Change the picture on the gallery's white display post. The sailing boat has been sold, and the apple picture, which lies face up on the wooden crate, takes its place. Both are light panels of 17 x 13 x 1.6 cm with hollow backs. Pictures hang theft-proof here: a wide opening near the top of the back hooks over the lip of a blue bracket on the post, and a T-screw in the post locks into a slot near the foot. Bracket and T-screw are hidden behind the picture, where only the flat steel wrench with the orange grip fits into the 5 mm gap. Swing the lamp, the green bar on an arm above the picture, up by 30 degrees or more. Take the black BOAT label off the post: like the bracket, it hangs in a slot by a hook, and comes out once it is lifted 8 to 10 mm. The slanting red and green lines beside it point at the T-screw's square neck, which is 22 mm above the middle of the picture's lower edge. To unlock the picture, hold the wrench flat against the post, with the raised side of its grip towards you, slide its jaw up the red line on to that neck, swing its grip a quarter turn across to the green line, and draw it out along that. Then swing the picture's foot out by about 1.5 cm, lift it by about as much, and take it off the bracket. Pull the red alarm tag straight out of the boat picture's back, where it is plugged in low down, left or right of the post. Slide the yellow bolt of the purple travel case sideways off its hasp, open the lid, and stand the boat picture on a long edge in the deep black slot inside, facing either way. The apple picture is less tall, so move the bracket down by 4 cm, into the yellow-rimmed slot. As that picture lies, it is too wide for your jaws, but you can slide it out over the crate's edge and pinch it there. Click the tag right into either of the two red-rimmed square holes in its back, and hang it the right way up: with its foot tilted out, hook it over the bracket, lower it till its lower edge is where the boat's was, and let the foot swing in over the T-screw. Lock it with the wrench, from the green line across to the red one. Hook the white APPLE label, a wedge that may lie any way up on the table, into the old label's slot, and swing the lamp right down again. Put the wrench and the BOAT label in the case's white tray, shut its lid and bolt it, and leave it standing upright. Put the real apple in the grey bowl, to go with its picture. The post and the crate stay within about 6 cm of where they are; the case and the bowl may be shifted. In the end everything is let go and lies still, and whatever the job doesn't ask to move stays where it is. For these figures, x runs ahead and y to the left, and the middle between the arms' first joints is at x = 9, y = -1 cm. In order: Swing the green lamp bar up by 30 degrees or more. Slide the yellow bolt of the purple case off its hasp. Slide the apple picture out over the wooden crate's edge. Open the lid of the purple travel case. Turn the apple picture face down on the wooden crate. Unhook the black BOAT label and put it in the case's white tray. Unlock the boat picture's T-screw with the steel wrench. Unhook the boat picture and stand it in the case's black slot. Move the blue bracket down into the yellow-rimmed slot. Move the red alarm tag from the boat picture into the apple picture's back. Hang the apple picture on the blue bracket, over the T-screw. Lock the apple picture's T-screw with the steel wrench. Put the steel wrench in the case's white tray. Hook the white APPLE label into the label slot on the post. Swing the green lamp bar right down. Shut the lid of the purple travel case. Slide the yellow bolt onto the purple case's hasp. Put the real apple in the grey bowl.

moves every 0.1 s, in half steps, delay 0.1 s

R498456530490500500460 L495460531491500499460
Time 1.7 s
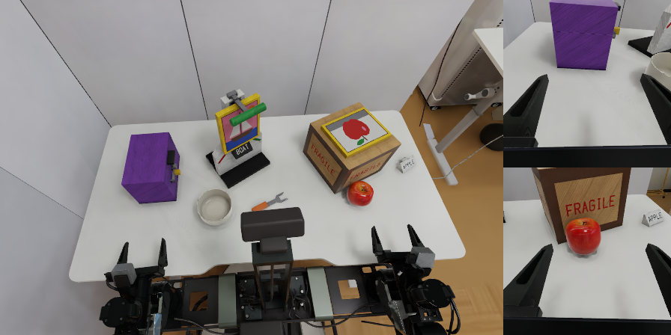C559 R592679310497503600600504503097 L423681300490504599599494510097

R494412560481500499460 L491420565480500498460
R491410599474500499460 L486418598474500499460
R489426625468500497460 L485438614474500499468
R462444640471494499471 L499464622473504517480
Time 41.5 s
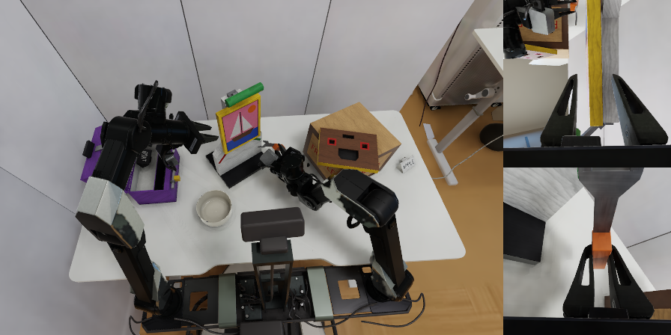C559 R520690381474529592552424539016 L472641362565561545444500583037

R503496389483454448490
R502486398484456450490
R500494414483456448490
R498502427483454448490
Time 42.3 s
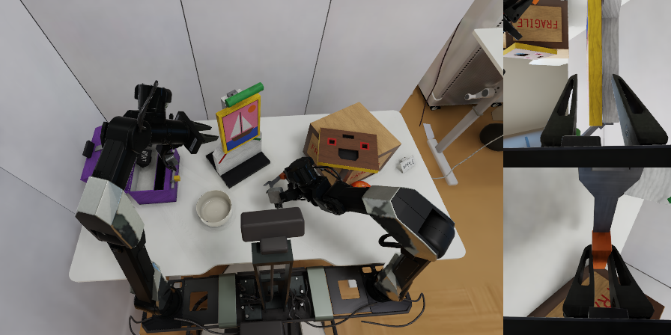C559 R524689356469569565457429555016 L472641362565561545444500583037

R498534469479458443490
R499542470479460440490
R499542470479460440490
R499544470477460439490
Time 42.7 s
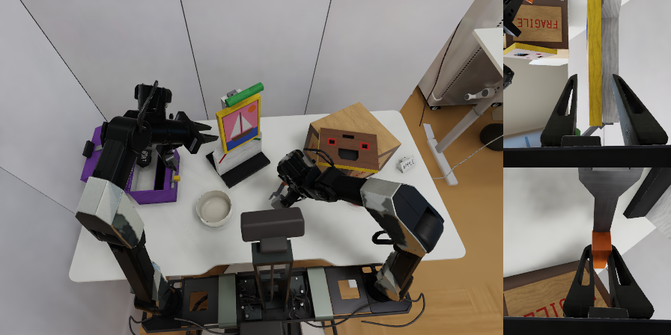C559 R525691353485583553420458542016 L472641362565561545444500583037

R499550470477460439490
R498558469477460439490
R495576472481474457490
R495588477485488477490
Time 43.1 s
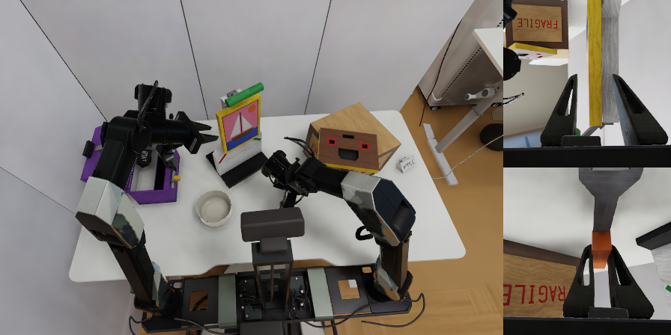C559 R526696351504589546403493522016 L472641362565561545444500583037

R499576477487494488490
R503558478489498492490
R502538480491500496490
R501528481491500496490
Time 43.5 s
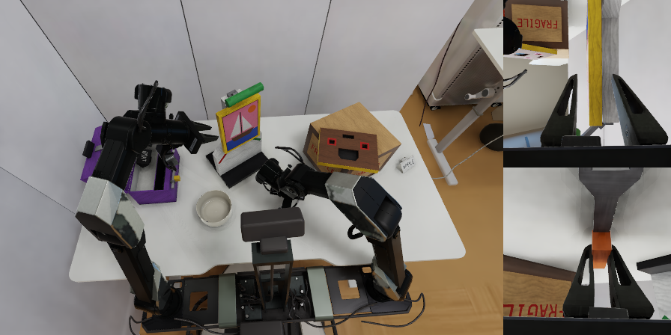C559 R525704351506589545402497520016 L472641362565561545444500583037

R502524480491500496490
R502524480491500496490
R502522480490500497490
R501522481490500497490
R503518485492500497490
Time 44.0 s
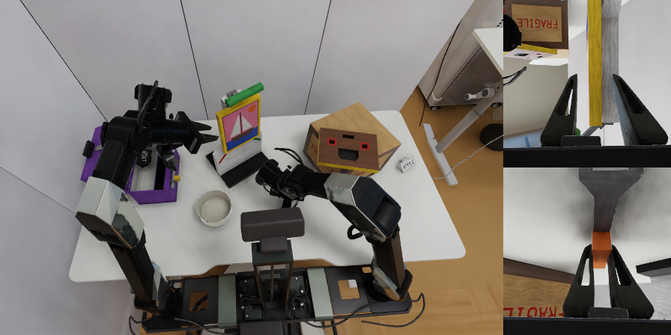C559 R525705350507590543402498520016 L472641362565561545444500583037

R501512491
R502506494
R502506494
R501506496
R501504496
R501504496498500499525 L515512510500498500500
R501504496498500499525 L528526523
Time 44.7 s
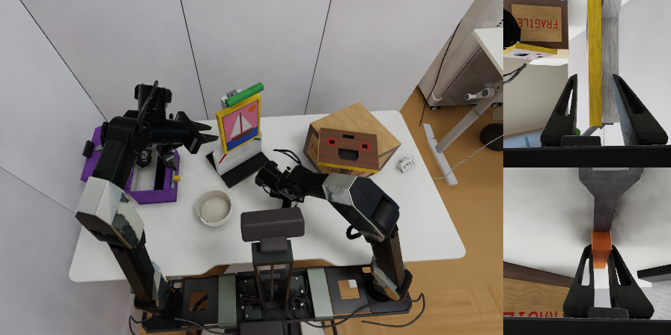C559 R525706349507591541402499520020 L472641363565561546442499582037

R501502498501500498520 L539534525497498500500
R497496505 L540538526
R497496505 L533530519
R499498504 L522522511
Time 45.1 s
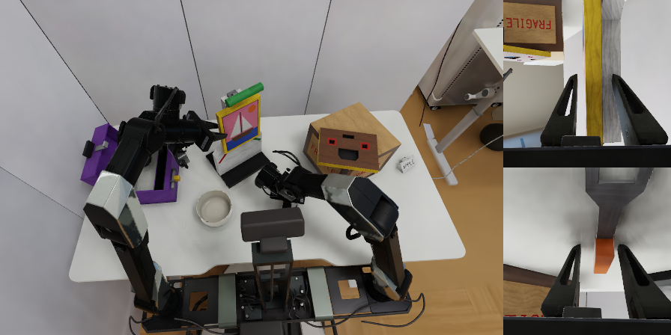C559 R526707348508591541402500520040 L478647368564561547441500581037

R497472493 L509510504
R496446482502502501500 L504506501
R490430476504510515516 L503502500
R486424478510518527516
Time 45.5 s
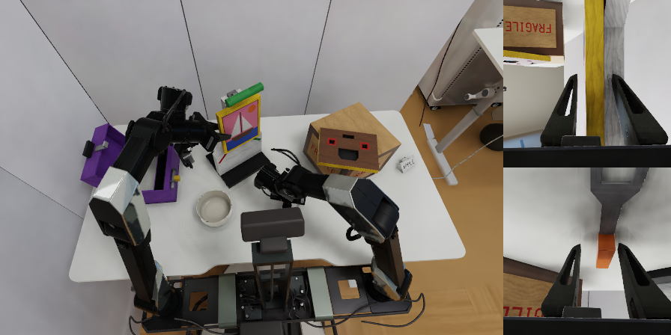C559 R525702345508591540403498524046 L479648369564561546442500581037

R490434483515528538510 L503500500500500500464
R491442489517532544500 L503500500500500500464
R496450492516534546500 L503500500501500498478
R499452492519536546500 L500500503501500498485
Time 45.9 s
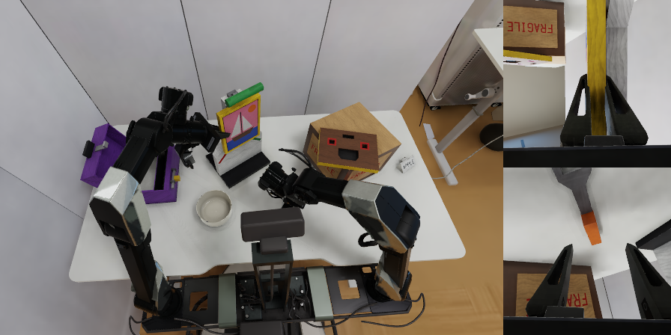C559 R523693343494587548415470544056 L480648368564561546442500581016

R501464496512520528500 L499500502500500500485
R502480494506504509500 L499498502500500500485
R502488501
R500492500
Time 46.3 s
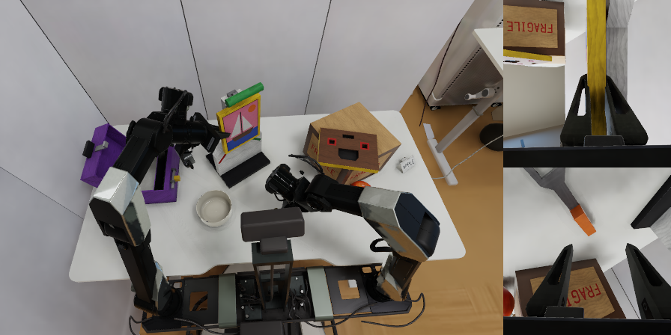C559 R523689342489584553424459550056 L480648368564561546442500581016

R502494501 L502498497495500494490
R502494501 L503496492488498489490
R502494501 L503494490485500490490
R500496500 L503492492487500491490
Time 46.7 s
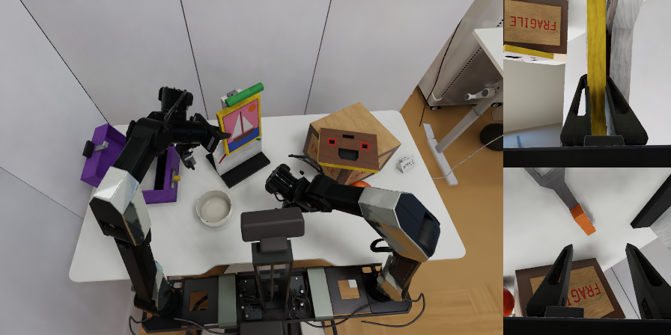C559 R523689342489584554424458549056 L481648367567561542442508581016

L503484495492500494490
L504476498
L507474493
L510478485
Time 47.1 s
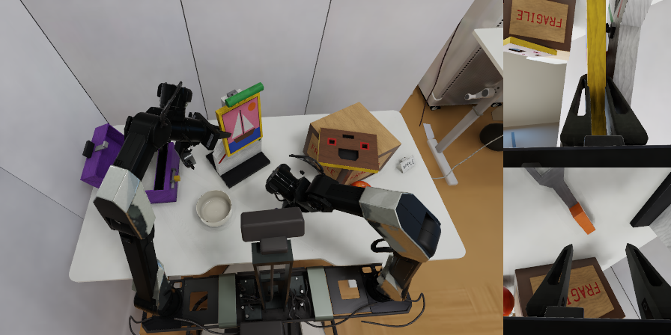C559 R523688342489584554424458549056 L481645367568561540441513580016

L519488474504502501490
L524490466508502503490
L531494453514502508490
L537498445520502514490
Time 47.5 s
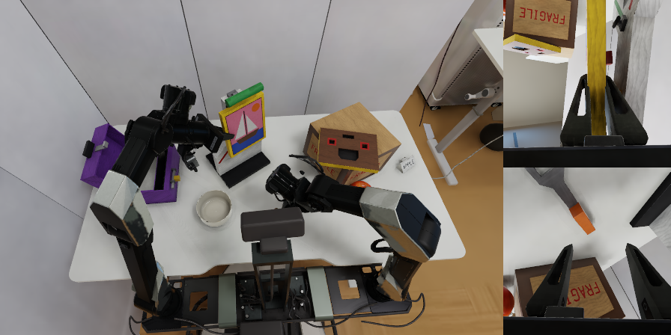C559 R523688342489584554424458549056 L485644362566561544440507580016

L527498458513502509490
L515496476
L503496495
hold
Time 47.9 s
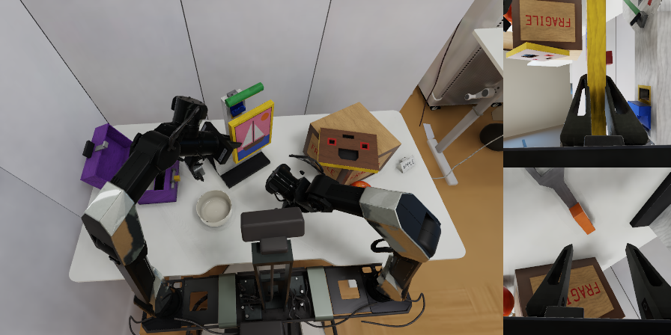C559 R523688342489584554424458549056 L488644357564561546441500581016

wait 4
L483498490518520513490
L464498482536538528490
L454498475542542535490
L454500475542540535490
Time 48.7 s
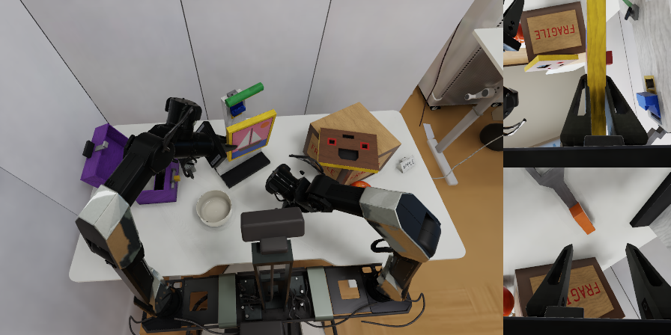C559 R523688342489584554424458549056 L483644354563562546463473589016

L457500474540540533490
L457502474540540533490
L459502475542542535490
L460500474542542535490
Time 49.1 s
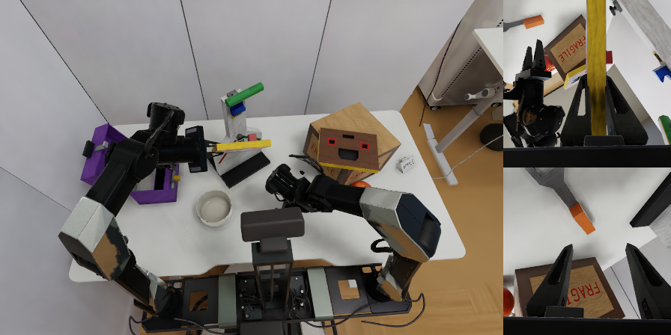C559 R523688342489584554424458549056 L476643349562563546501440580016

L460500474540542533490
L457500474540540533490
L457502474540540533490
L460502474540540533490
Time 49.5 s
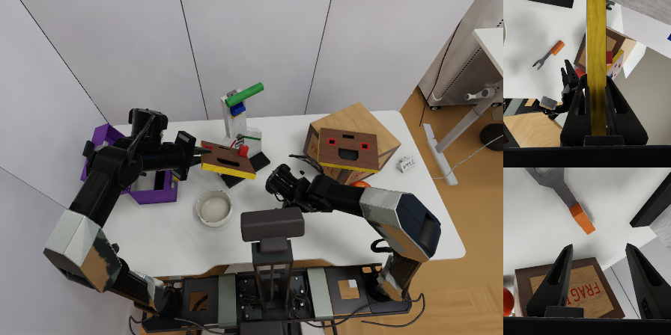C559 R523688342489584554424458549056 L468643344560564547540424551016

L459502475540540533490
L459500475542542535490
R486474512494512525500 L457502474542540535490
R474448523490524552500 L459502475540540533490
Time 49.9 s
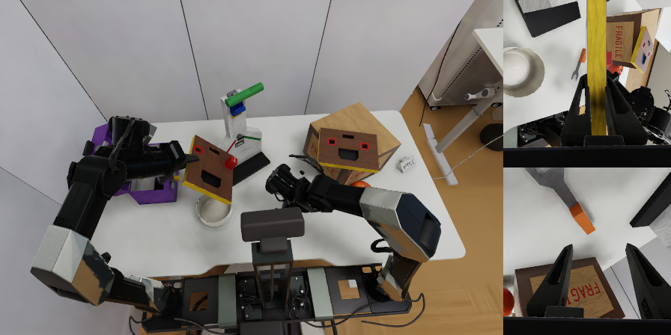C559 R522688341486584552427456552056 L460642340559564549570429509016

R472426536492530563500 L460502474540540533490
R473422537492532563500 L459500475540540533490
R473426535492532563500 L473502483520522520490
R473428535493530561500 L489504495502504504490
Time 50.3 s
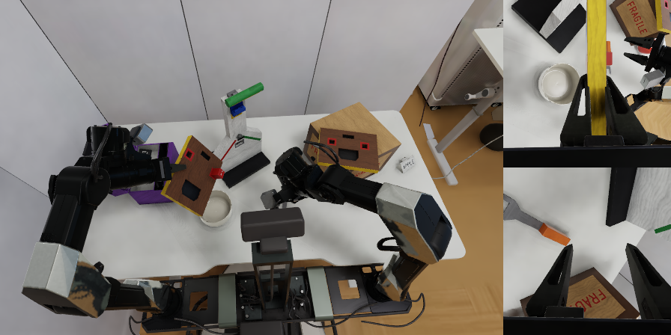C559 R515675347461577551464436568056 L453642335558564550581448473016

R475430531491530560500
R476432530490530559500
R475432531490530559500
R473432530491530560500
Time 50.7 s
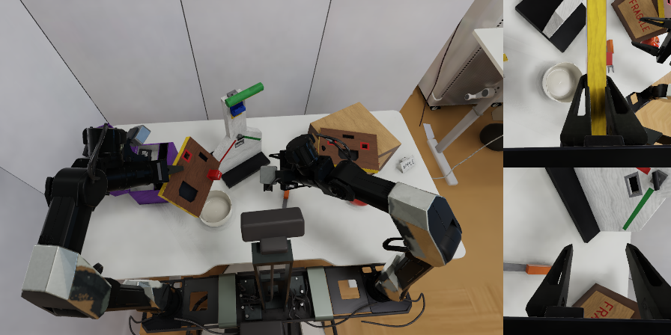C559 R509662352443560556508436576056 L453642335558564550581447474016

R472436529491528560500
R470442525491528557500
R469440527491528557500
R467438526490526559500
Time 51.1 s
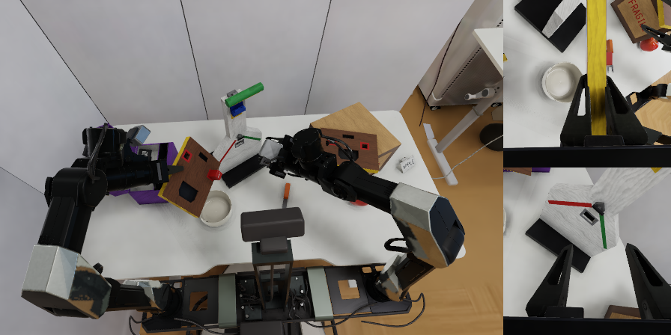C559 R504648358435537567549454574056 L453642335558564550581447473016

R465442524490526559500
R464444526489526556500
R460446525490524555500
R460448528490524555500
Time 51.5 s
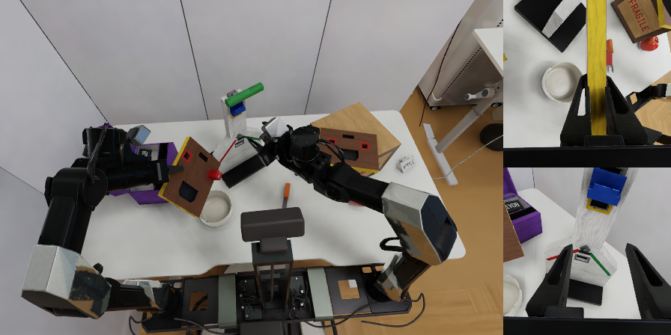C559 R498635363439515577576486563056 L453642335558564550581447473016

R465476529494514533500
R469500530497504510500
R482512522
R492512514
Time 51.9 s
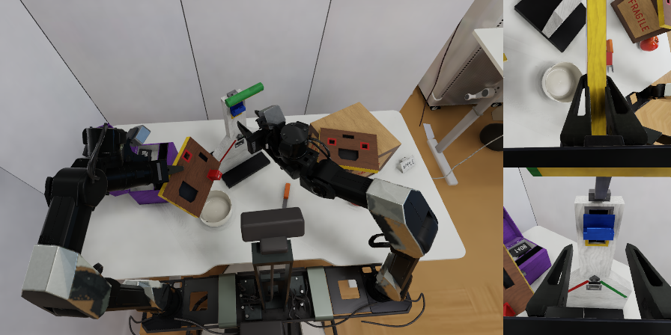C559 R493631367442508581581500559056 L453642335558564550581447473016

R499508509
R501504506
R501504506
R501504506
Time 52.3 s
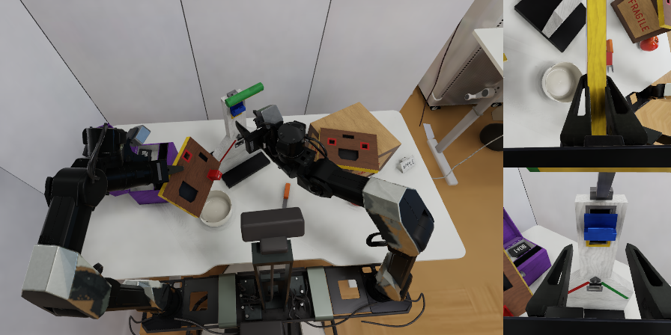C559 R493631368442508581581500559056 L453642335558564550581447473016

R501504506
hold
hold
hold
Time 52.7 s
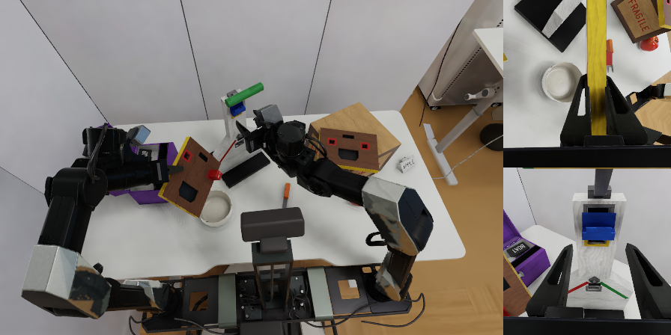C559 R493632368442508581581500558056 L453642335558564550581447473016

hold
R491504513
R479508527
R474514536498502499500
R474522536
R483516524
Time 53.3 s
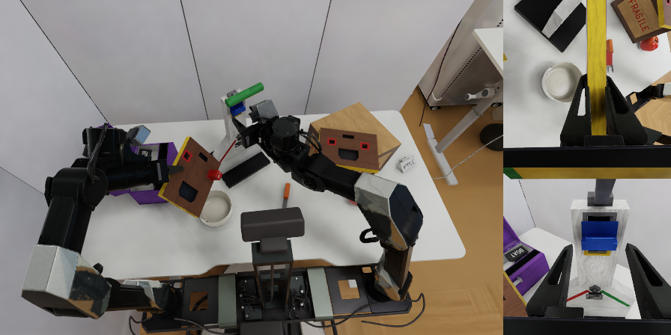C559 R489632373442508581582500558056 L453642335558564550581447473016

R488512516
R492506511
R495502507
R498502503
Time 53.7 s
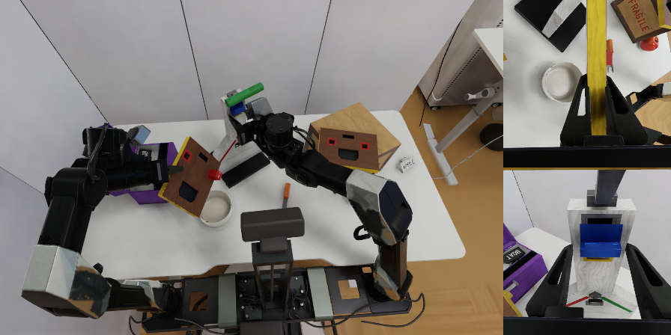C559 R488634376442509581582500558056 L453642335558564550581447473016

hold
hold
R500500500498500499460
R500500500498500499460
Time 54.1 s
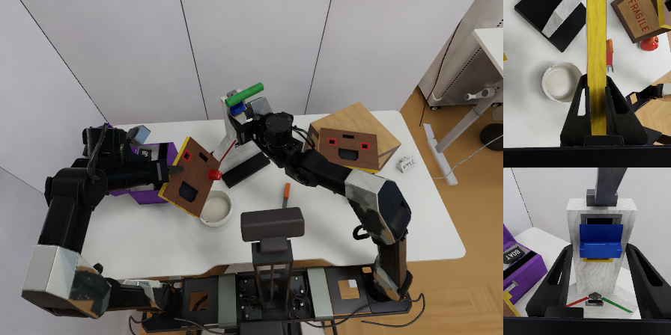C559 R488634376443510581582500558043 L453642335558564550581447473016

R500498500500500500460
R498498499502500501461
R500500500500500500461
R500498500500500500461
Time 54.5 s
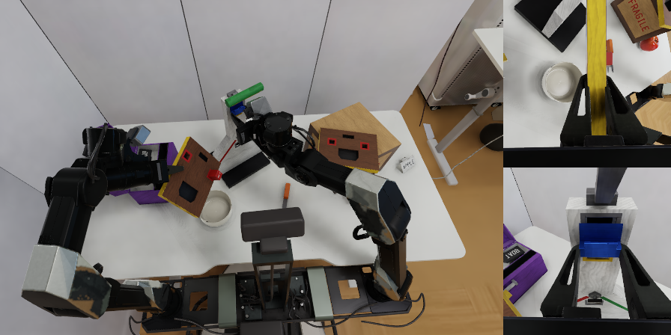C559 R488634376443510581582500558040 L453642335558564550581447473016

R500490497
R501482496
R499478494
R499476494
R499474494
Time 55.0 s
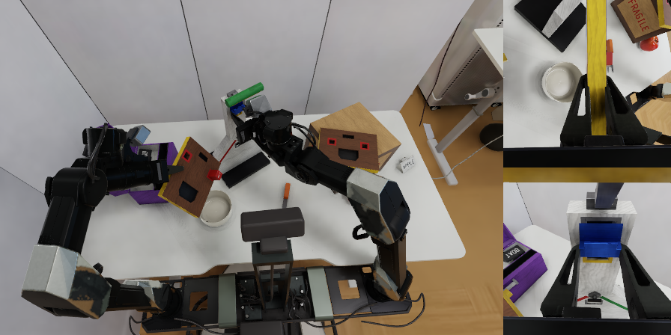C559 R488632376443511581582499558040 L453642335558564550581447473016

R499472494
R499478494
R497482493
R499482494504498505490
